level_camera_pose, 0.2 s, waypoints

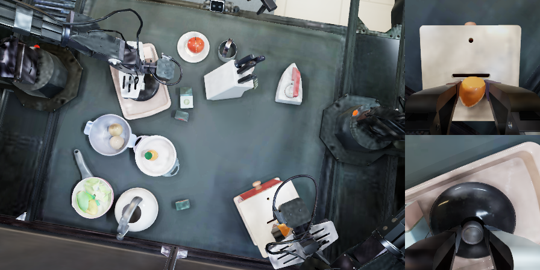R -186 756 235, 1 100 0, -8 0 -100, 26. L 197 654 -156, -11 96 24, 91 1 42, 28. Camera 785, 0 100 10, 100 0 0
R453689309501600500492500400026 L549663211489596524591501542028

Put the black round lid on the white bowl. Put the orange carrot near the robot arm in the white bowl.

R453689309501600500492500400010 L547659212488597523589500545017
